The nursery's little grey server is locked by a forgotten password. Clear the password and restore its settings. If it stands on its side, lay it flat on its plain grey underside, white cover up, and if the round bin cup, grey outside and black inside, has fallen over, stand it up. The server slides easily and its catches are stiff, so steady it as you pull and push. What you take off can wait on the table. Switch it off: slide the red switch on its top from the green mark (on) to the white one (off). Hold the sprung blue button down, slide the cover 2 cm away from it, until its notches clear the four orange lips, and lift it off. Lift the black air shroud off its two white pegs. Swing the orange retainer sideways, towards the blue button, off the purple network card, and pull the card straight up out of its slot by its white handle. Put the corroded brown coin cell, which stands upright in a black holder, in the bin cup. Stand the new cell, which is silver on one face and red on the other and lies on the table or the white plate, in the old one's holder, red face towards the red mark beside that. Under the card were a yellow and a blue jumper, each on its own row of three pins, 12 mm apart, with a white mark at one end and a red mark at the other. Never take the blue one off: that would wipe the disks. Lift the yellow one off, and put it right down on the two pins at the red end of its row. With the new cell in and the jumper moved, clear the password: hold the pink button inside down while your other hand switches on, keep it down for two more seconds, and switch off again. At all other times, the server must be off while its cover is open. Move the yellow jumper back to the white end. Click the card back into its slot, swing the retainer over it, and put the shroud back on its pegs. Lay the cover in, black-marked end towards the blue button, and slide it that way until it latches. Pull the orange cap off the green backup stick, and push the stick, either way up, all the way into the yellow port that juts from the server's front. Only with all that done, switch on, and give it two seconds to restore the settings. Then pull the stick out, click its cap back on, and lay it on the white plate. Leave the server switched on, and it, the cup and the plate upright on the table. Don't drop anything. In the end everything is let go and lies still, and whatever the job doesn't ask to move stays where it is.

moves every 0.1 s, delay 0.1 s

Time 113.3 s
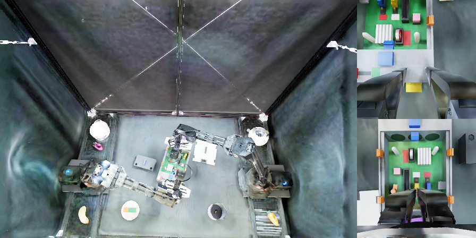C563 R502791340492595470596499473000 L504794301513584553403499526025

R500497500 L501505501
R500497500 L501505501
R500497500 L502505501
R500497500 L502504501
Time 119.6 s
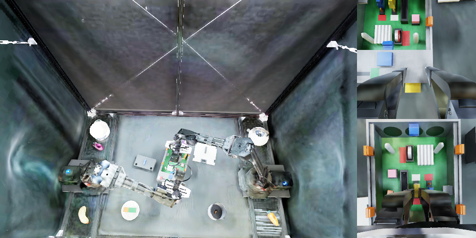C563 R502800338489595471596503472006 L504794301514584553403500526025

R499497499 L501505501
L501505501
L501505501
L501504501
R500502500 L501504501
R500505500500500499495 L501505501
R500507500 L501505501
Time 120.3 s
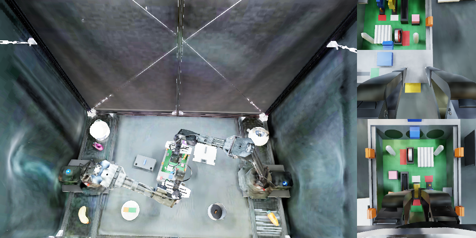C563 R502800337488595471596503472006 L504794301514584553403500526025

R501510500500500497495 L501505501
R500512500 L501504501
R501515500499500497495 L501504501
R500513500 L501505501
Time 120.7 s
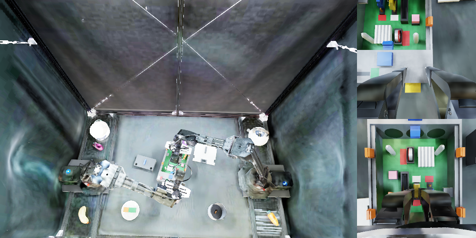C563 R502801337490595471596502472006 L504794301514584553403500526025

R499510500 L501505501
R499509500 L501505501
R499508501 L501504501
R499508501 L501504501
R499508500 L501505501
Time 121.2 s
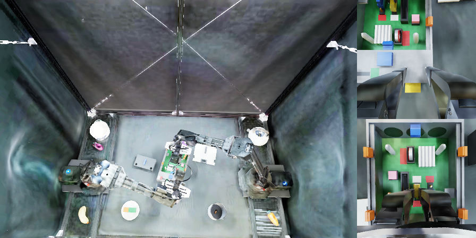C563 R502802337490595471596501472006 L504794301514584553403500526025

R500506500 L501505501
R500503500 L501505501
R500503500 L501504501
R500502500 L501504501
